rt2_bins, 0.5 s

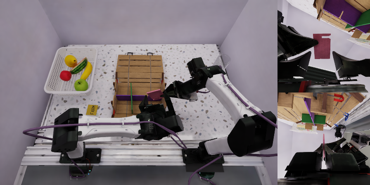R 240 -102 199, 0 66 -75, -99 -10 -9, 4. L 217 -64 225, 87 -16 -46, -4 92 -40, 84. Camera -118 14 850, 50 0 -87, 0 -100 0

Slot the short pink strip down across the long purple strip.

0 128 129 128 127 128 128 255 106 139 140 115 137 138 9
